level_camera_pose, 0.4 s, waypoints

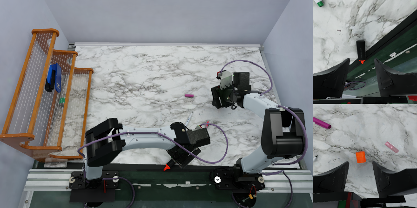R 303 908 524, -27 79 55, 91 2 42, 64. L 79 900 246, 14 98 12, 65 0 -76, 64. Camera 951, 0 87 49, 100 0 0
R576727381473579555591502542064 L520725312514598512565500424064

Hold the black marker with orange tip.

R576724384472577558591501542063 L520725311513598512566500425064
